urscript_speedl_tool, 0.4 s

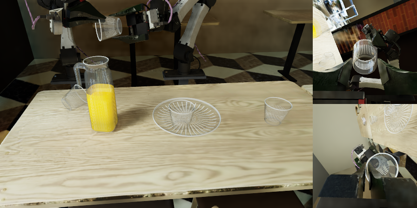R -184 164 801, 89 35 -30, -28 93 24, 6. L -145 198 842, -68 -15 -71, -13 -94 33, 71. Camera 500, 0 53 85, 100 0 0

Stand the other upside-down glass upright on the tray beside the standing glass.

speedl(in_tool([0.001, -0.002, -0.001, 0.00, -0.01, 0.00]), a=5) # right
rq_move(255) # right
speedl(in_tool([0.003, 0.000, 0.001, 0.00, 0.03, 0.00]), a=5) # left
rq_move(1) # left
